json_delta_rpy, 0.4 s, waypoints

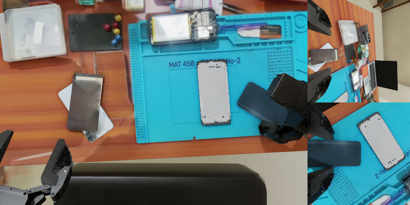R 298 -266 3, 10 18 -98, 86 -50 0, 70. L 260 224 199, 79 -15 -59, -17 -99 2, 82. Camera 298 21 703, 2 0 -100, 0 -100 0

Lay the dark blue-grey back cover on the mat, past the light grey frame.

{"right": {"position": {"x": -0.6, "y": 6.4, "z": 14.9}, "rotation": {"roll": -0.2, "pitch": 0.1, "yaw": -1.9}, "grip": 0.80}}
